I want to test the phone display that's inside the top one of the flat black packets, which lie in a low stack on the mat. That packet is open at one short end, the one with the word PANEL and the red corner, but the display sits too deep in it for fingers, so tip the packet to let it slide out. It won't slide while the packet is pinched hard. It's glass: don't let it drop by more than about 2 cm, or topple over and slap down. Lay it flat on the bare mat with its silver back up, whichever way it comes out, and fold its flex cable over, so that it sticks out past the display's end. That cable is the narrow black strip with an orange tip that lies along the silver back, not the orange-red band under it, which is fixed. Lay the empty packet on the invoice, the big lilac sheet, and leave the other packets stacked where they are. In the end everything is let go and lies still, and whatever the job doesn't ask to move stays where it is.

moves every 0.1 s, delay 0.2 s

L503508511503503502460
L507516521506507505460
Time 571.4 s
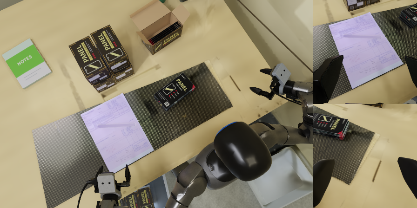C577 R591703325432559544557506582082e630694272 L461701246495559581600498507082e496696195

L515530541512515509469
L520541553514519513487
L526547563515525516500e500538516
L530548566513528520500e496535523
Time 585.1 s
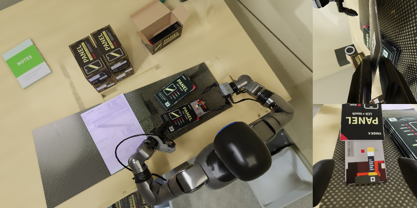C577 R549742313418533454452502588082e617714295 L508732286556539573464591479010e491722217

hold
hold
hold
hold
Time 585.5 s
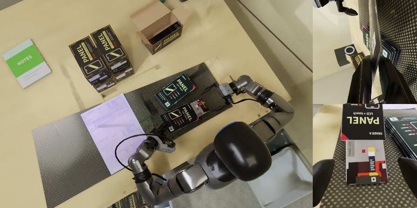C577 R549742313418534454452502587082e617713295 L507732286556539573464591479010e491723217

hold
R495506498500499500500
R489512496499498500500
R488518495
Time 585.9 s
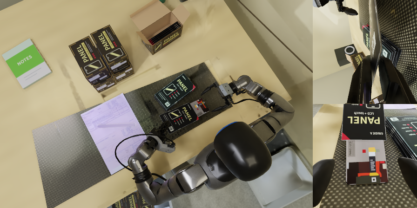C577 R549742312418534453451501587082e616714295 L507732286556539573464591479010e491723218

R490521495
R493520496
R494519497
R497513498
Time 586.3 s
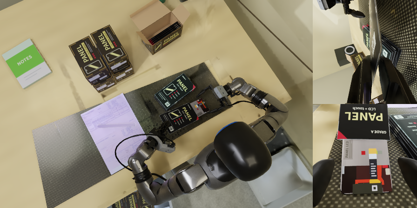C577 R544747311419533452449502586082e613718296 L507732286556539573464591479010e491723218

R499507499
R500503500
hold
hold
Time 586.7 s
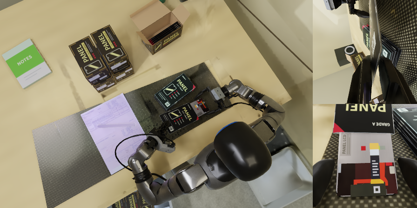C577 R543750310419533452449502586082e612720296 L507732286556539573464591479010e491723218

hold
hold
hold
R500500500500499500478
R500500500500499500478
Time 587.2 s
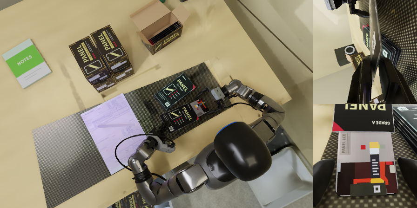C577 R543751310419534452450502586082e611720296 L507732286556539573464591479010e491723218

R500500499500499500489
R500500499500500500489
R500500500500500500489
hold
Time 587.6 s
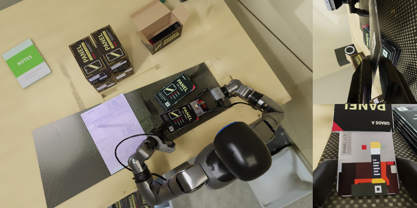C577 R543751310419534452449502586073e611720296 L507732286556539573464591479010e491722217

hold
L491495495
L482491490
L475486485
L473485484
L472484484
L472484484
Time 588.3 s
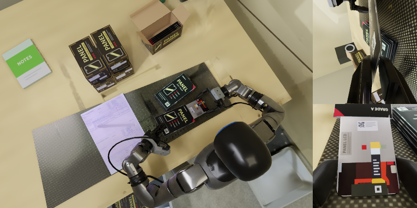C577 R543751310419534452449502586072e611720296 L501729282556539573464591479010e488718216

L467486482501495499500
L461488479502491498500
R496498496503500495490 L455499478504478498500
R491496493505500491490 L451508479505468498500
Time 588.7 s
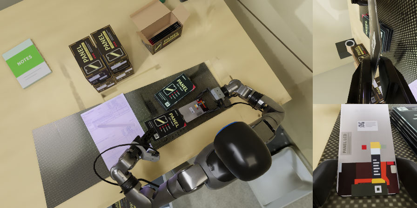C577 R543751310419534452449502586072e611720296 L490725277554539575465591477010e486713214

R486496490507500487490 L449515479505461499500
R484497489508500486490 L446514479504459500500
R484502488508500485490 L447515477504459499500
R484507487508500485490 L447516476503459499500
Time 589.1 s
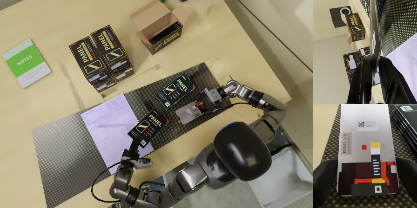C577 R540749308423545454449502586072e611717298 L475729270524531592480594473010e493719210

R488510489507501486490 L451523477502463499500e522521509
R491510490506501487490 L456530478501467499500e518518513
R496510494505501489490 L471533485499479500500
R498509497504501491490 L485533491498489500500
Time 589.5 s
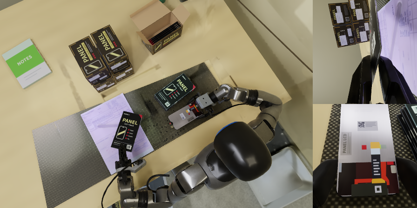C577 R534750304432561459449502586072e607716303 L459735264479525595496596474010e502729213

R500508500504501493490 L496522494497497500500
R500506500504500494490 L500513496497500500500e502497492
R500504500503500496490 L501504498e502496490
L501502501
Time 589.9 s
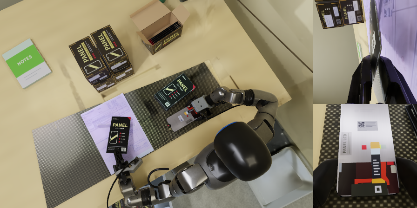C577 R533752303439569462450503587072e604716306 L453744261466524591501597475010e505732217

L501501502
hold
hold
hold
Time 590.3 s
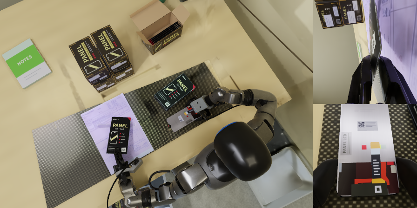C577 R533752303440571463450503587072e603716306 L453745261466524591501597475010e505731215

hold
hold
R500500501500500500514 L500501500499500500540
R500500501500500500511 L500501500499500500540
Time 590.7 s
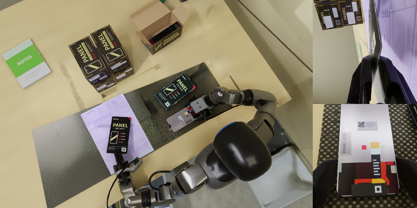C577 R533752303440572464450502587072e603716306 L453745261466525591500596474010e505731215

R500500501500500500508 L499498500501499500530
L499498500501499500511
L499498500
hold
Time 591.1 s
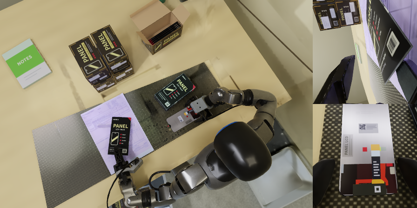C577 R533752303441571463449503586081e602716306 L453745261466527590500596472052e505731215

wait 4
R500493501 L501502498495500498500
R500485501500500499500 L502503495491500496500
R498483501502500496500 L503503494487501495500
R496485500503499494500 L503503493486501495500
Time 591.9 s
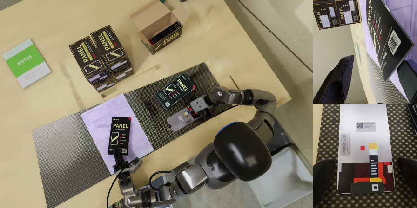C577 R533752304441572464450503587081e602716307 L453745260466528590501596471053e505731214

R496491500504499492500 L505496488485501495500
R498495498503498491500 L507491483485501494500
R500498497501498493500 L514469495489503494500
R502500496499499496500 L520451509494505493500
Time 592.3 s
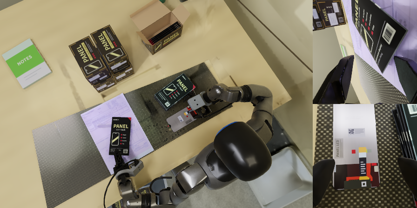C577 R531747307444577470452500588081e598713311 L455747256468545583507589455053e505729210

R502501495 L543464530494511486500
R500499495 L563488541491516478500
R499499496 L574506546489517471500
R499498496 L576511545487516467500
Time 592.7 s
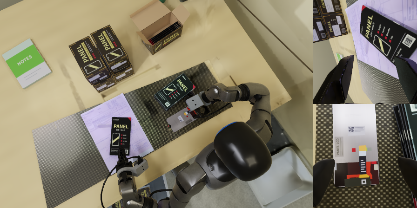C577 R531746307450581471452502588081e594712313 L465734259482560578513580441053e502721203

R499499497 L568514539487509463500e476492514
R499499497 L561517532487504460500e478494517
R499499498 L549519524488497458500
L542517522489494458500
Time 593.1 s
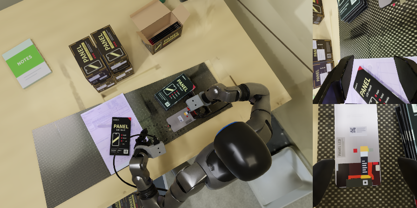C577 R531746306450581470451502587081e594712313 L491735274522568570530563428053e496720207

L538517520488493459500
L537517519488493459500
L538520521489494462500
L539523524490495465500
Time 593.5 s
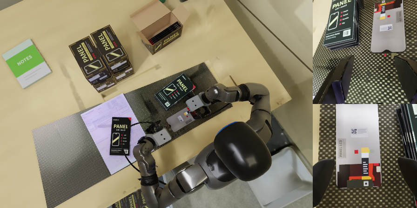C577 R531746306450581469451502587081e594712313 L507738282551557564559531425053e494723214

L532525522493497478500
L525525519495498490500
L513517511
L505508505
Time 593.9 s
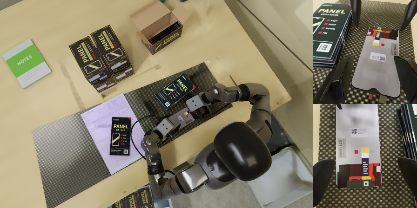C577 R531746306450581469451502587081e594712313 L520743291567540563569499427053e499731222

L501502502
hold
hold
hold
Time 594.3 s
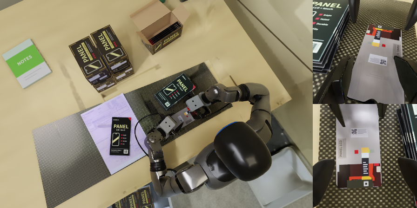C577 R531746306450581469451502587081e594712313 L523746292567541562569496428053e500732223

hold
hold
hold
hold
R500500500500500500460 L501501501500501500460
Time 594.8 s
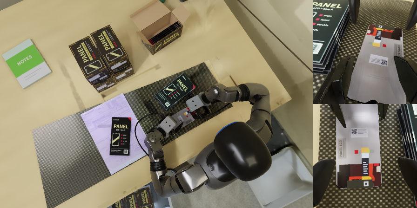C577 R531746306450581469451502587081e594712313 L522746293566541562569498428053e500732224

R500500500500500500460 L502502502500501500460
R496505498500500500461 L503503502500500500469
R493510495500500500480 L503504502500500500487
R494515495501500500492 L503504502
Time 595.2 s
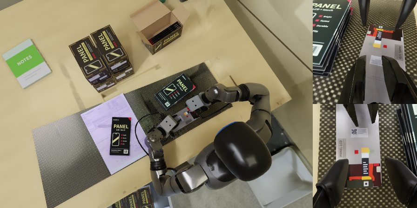C577 R531746305450581469450502587041e594713313 L523747293567541562569498427016e500732224

R496516499 L502504502
R498515501 L501502502
R499513502
R500508502
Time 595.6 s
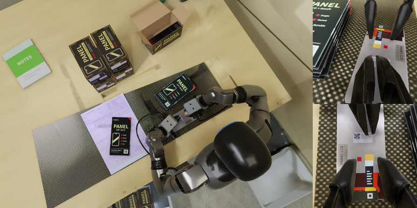C577 R529750303449580468450503586028e593715312 L524748294567541562569498427005e501733225

R500504501
R502504501
R502504501
R502504501
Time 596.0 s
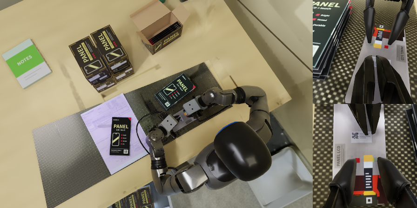C577 R528752303449580468449502586028e593716311 L524748294567541562569498427005e501733225

R502504501
R502504501
R502503501
R502503501500501498482
R502503501500501498482
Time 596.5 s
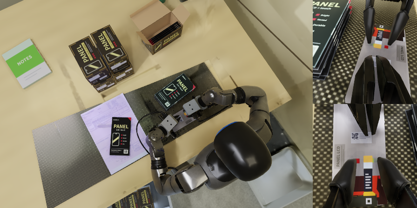C577 R528752303449580468449501586028e593716311 L524748294567541562569498427005e501733225

R503503502500501498491
R503503500
R502503500
R502503501
